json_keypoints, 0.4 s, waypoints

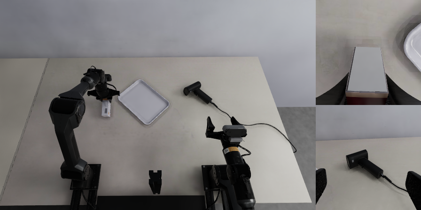R 203 -297 219, 97 7 -24, 5 -99 -11, 100. L 393 253 56, -1 0 -100, 0 -100 0, 32. Camera -116 -29 956, 47 0 -88, 0 -100 0
{"right": {"points": [86.9, -305.5, 248.0, 200.2, -237.3, 225.5, 206.0, -356.3, 212.9]}, "left": {"points": [393.8, 252.4, 176.1, 392.6, 227.0, 56.1, 392.4, 278.5, 56.2]}}

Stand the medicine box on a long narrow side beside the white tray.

{"right": {"points": [144.3, -310.5, 289.7, 237.7, -245.1, 221.9, 255.3, -356.1, 233.0]}, "left": {"points": [403.5, 255.7, 150.4, 402.3, 231.6, 30.4, 401.7, 279.6, 30.4]}}
